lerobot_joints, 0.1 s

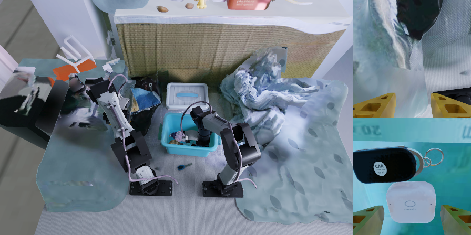R joints 23 93 51 -52 1 -62, 221 -78 32, -7 -4 -100, 99 -9 -6, 54. L joints 31 91 93 -92 2 40, 231 303 220, 1 -2 -100, -15 -99 2, 33. Camera -188 47 994, 51 1 -86, 2 -100 0
{"right_j1.pos": 23.3, "right_j2.pos": 93.3, "right_j3.pos": 51.1, "right_j4.pos": -52.2, "right_j5.pos": 1.1, "right_j6.pos": -61.6, "right_grip.pos": 57, "left_j1.pos": 30.8, "left_j2.pos": 90.7, "left_j3.pos": 92.6, "left_j4.pos": -92.2, "left_j5.pos": 1.8, "left_j6.pos": 39.7, "left_grip.pos": 35}

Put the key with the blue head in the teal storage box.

{"right_j1.pos": 22.7, "right_j2.pos": 91.6, "right_j3.pos": 56.4, "right_j4.pos": -59.0, "right_j5.pos": -0.2, "right_j6.pos": -62.0, "right_grip.pos": 56, "left_j1.pos": 27.1, "left_j2.pos": 82.2, "left_j3.pos": 86.0, "left_j4.pos": -91.4, "left_j5.pos": 5.3, "left_j6.pos": 42.2, "left_grip.pos": 35}
